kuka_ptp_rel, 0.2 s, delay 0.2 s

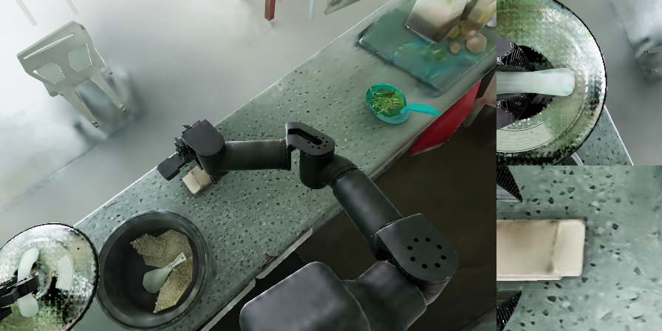R joints -72 -14 81 -69 16 48 82, 540 -64 41, -1 0 -100, 99 11 -1, 101. L joints -123 78 -97 -99 85 87 -14, 451 437 278, 35 -14 -93, -38 -92 0, 24. Camera 153 28 1010, 30 -21 -93, -58 -82 0

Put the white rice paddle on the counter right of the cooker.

R: PTP_REL {A1 -4.06, A2 -1.89, A3 -0.66, A4 -6.54, A5 -0.35, A6 3.46, A7 5.26}
R: GRIP(99.2)
L: GRIP(0.0)
